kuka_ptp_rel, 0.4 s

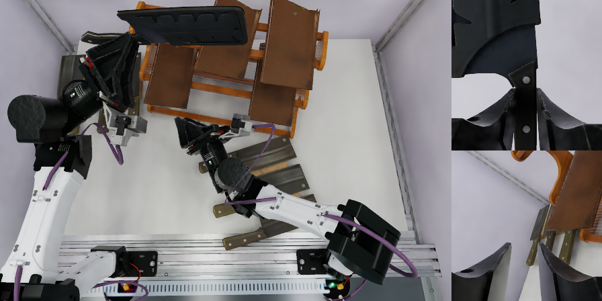R joints 59 102 59 51 35 51, 337 102 257, 91 40 11, 31 -48 -82, 30. L joints -2 77 67 34 54 71, 395 177 458, 50 -83 25, 15 -20 -97, 22. Camera 56 15 885, 31 -2 -95, -1 -100 1

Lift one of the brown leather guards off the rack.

R: PTP_REL {A1 4.57, A2 10.58, A3 6.05, A4 5.19, A5 10.87, A6 6.77}
R: GRIP(30.2)
L: PTP_REL {A1 -0.03, A2 -0.02, A3 0.00, A4 0.01, A5 -0.33, A6 -0.31}
L: GRIP(0.0)
